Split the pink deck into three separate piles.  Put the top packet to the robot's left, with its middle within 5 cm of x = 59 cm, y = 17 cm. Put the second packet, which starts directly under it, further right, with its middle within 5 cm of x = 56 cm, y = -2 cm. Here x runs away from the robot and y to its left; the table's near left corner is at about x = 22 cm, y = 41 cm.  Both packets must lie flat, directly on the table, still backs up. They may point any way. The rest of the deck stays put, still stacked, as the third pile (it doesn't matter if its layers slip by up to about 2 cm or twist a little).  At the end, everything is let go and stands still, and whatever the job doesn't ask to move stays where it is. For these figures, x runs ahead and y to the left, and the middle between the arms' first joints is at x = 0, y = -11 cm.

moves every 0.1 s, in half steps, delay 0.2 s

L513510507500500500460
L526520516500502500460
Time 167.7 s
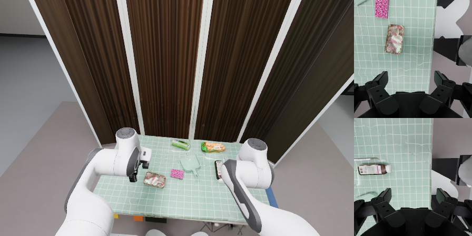C546 R578716335501600497491498400085e567628220 L450713347499600500494500400085e443628230

L545534526500504500460
L551540531500502500470
L553540531500502500479
L551540531500504498489
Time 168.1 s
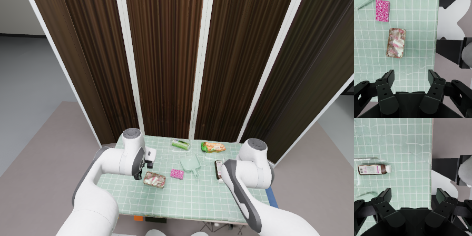C546 R578716335501600497491498400085e567628220 L457719351498600500492500400053e443626236

L551542529
L551542529500502500500
L551544529500504500500
L551544529
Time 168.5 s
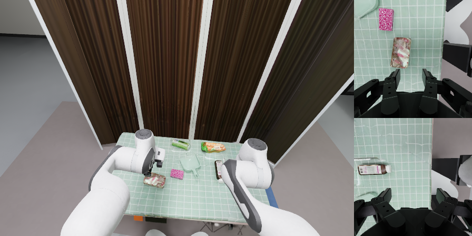C546 R578716335501600497491498400085e567628220 L469729358499600500489499401042e445622250

L547546530500502498500
L547546530500504500500
L549546528
L545548528500504500500
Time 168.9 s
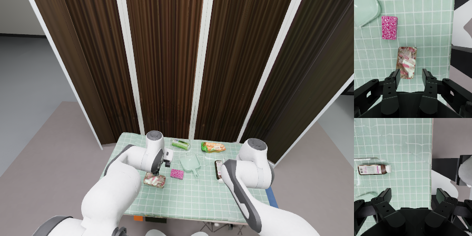C546 R578716335501600497491498400085e567628220 L479739363499600499487499401042e448621263

L543550528
L543550528502502500500
L543552526502504500500
L542552524
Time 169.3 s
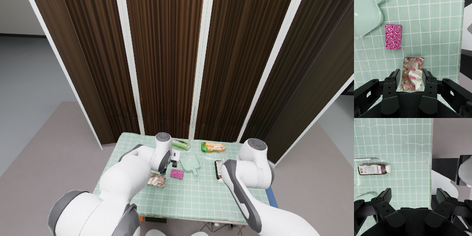C546 R578716335501600497491498400085e567628220 L488749369500600500484500401042e452622277

L541554526500502500500
L541554526500504500500
L538556525
L534554523500504500500
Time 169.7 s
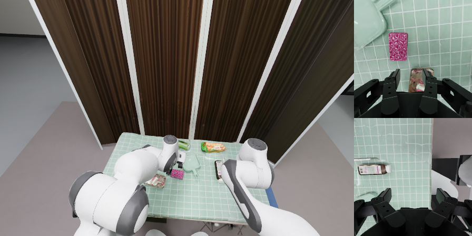C546 R578716335501600497491498400085e567628220 L496759373500600500482500402042e455625288

L522534516
L517528512
L515524511
L517532510
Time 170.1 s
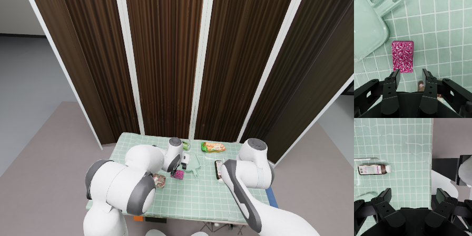C546 R578716335501600497491498400085e567628220 L501768376500600499480499402042e458630300

L515528511
L507514507
L507510505
L507512505
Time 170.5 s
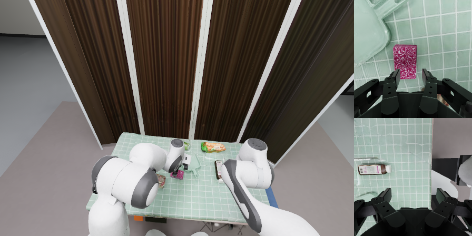C546 R578716335501600497491498400085e567628220 L504772377500600499480499402042e460632303

L507516507
L507516505
L507514505
L507512505
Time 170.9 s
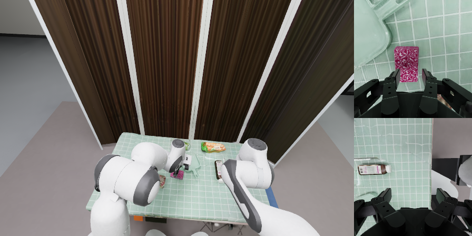C546 R578716335501600497491498400085e567628220 L505775378500600499480499402042e460633306

L505508506
L502504502
hold
hold
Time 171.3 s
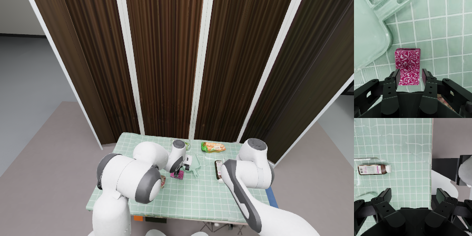C546 R578716335501600497491498400085e567628220 L506776379500600499480499402042e461634307

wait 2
L500506502
L500512504
L503516506
L503516508
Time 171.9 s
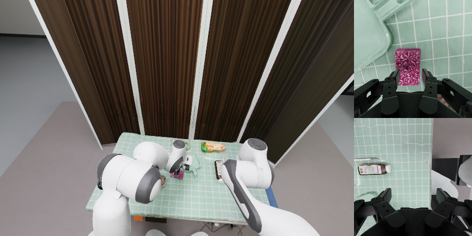C546 R578716335501600497491498400085e567628220 L506778379500600499480500402042e461635308

L503512506
L503514506
L503514506
L505514506
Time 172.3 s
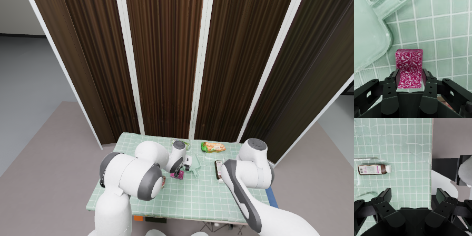C546 R578716335501600497491498400085e567628220 L506781380500600499480500402042e462637310

L502514504
L500514502
L500514502
L500514502
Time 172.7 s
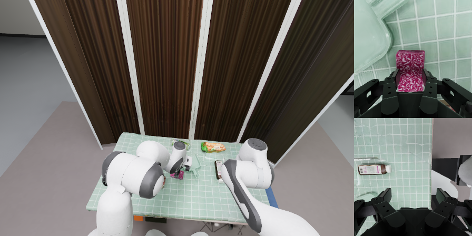C546 R578716335501600497491498400085e567628220 L506783380500600499480499402042e463638312

L502514502
L500514502
L500500500
hold
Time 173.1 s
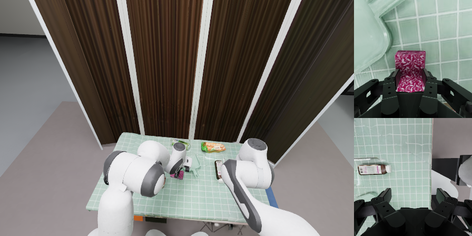C546 R578716335501600497491498400085e567628220 L506785380500600500480500402042e463639313

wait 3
L500502500500500500528
L500502502500500500528
L500506504500500500525
L501506506500500500516
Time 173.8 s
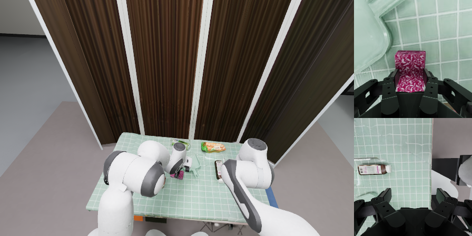C546 R578716335501600497491498400085e567628220 L506785380500600500480500402054e463639313

L500506504500500500508
hold
hold
hold
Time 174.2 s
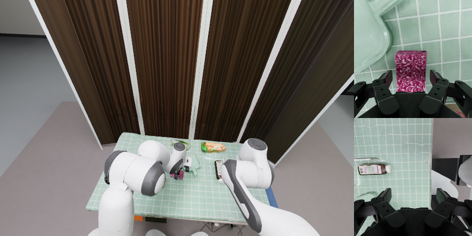C546 R578716335501600497491498400085e567628220 L506786381500600499480499402070e464640314

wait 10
L500500500500500500472
L500500500500500500472
L500500500500500500475
L500500500500500500485
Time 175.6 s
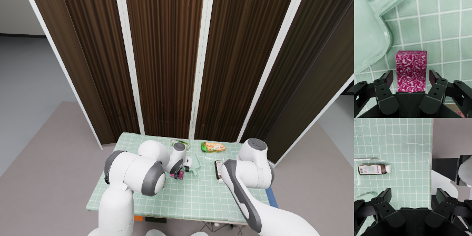C546 R578716335501600497491498400085e567628220 L506786381500600500480500402058e464640314

L500502500500500500489
L500502500500500500489
L500502500500500500489
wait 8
L496490502
L494478503
L471464513
L451456519
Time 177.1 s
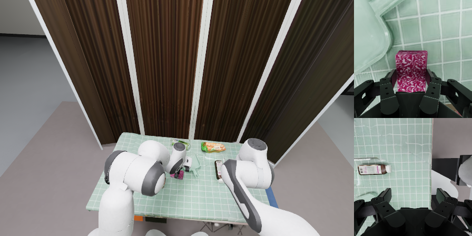C546 R578716335501600497491498400085e567628220 L505784382500600500480500402053e462638312

L436466524
L440476524
L442484523
L440484528
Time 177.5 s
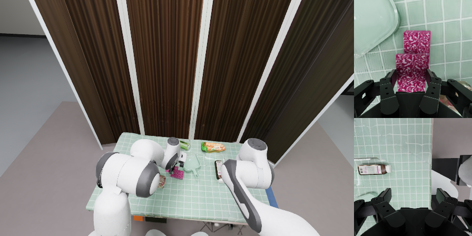C546 R578716335501600497491498400085e567628220 L494778387500600500480500402053e458636311

L436488528
L438492528
L440496528
L440498530
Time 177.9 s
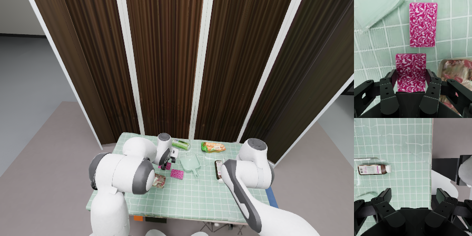C546 R578716335501600497491498400085e567628220 L481777393500600500480500402053e453636311

L440500528
L440500528
L440504528
L440506530
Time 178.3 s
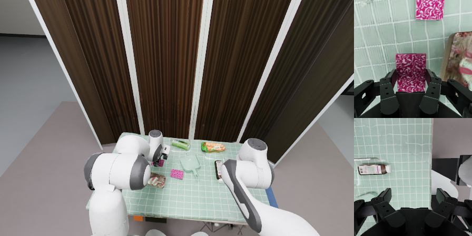C546 R578716335501600497491498400085e567628220 L468777399500600500480500402053e449638314

L440510530
L444512527
L467506517
L477508512
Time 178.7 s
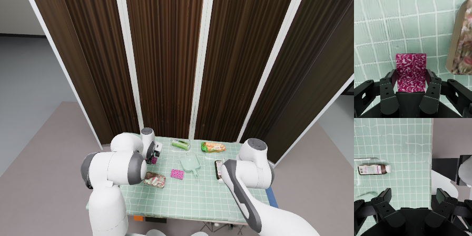C546 R578716335501600497491498400085e567628220 L454780405499600500480500402053e445640317

L479508514
L469514515
L475510512
L489508507
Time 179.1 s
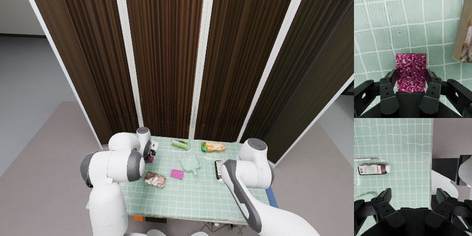C546 R578716335501600497491498400085e567628220 L448783408499600500480499402053e443643321

L494508505
L494512505
L492510505
L494506505
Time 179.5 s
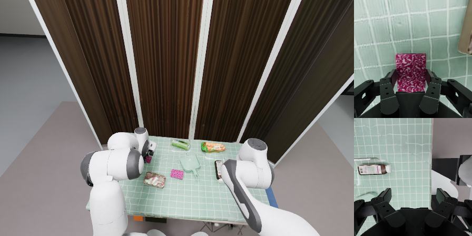C546 R578716335501600497491498400085e567628220 L446786409500600499480499402053e442645323

L494506505
L496506504
L498502502
hold
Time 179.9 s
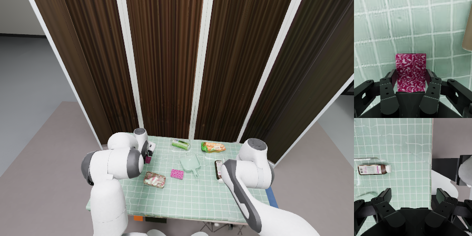C546 R578716335501600497491498400085e567628220 L445788410500600499480499402053e441646324

L500496500
L500496500
L500496500
L500496500
L500496500
L500496500
L502496500
hold
